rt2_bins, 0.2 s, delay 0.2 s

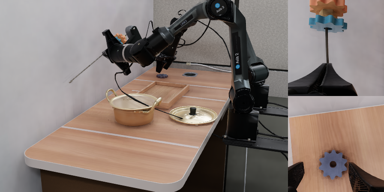R 450 -377 46, 37 -4 -93, -13 -99 -1, 70. L 466 128 216, 84 -52 -15, -34 -28 -90, 3. Camera -157 1268 484, 37 -87 -31, -92 -39 0

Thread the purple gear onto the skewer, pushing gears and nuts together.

0 128 128 128 128 128 128 74 128 128 128 128 128 128 255
